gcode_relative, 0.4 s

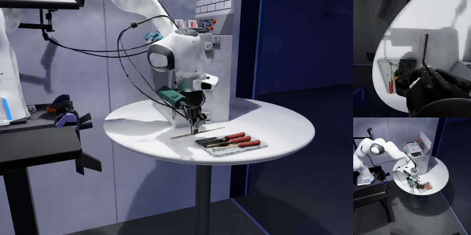R 581 -295 39, 17 13 -98, -4 99 12, 4. Camera 134 -1094 367, 41 86 -29, 90 -43 0

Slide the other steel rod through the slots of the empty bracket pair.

G91 G1 X-9.4 Y-5.5 Z73.1 A2.1 B-3.2 C5.2 S0.2
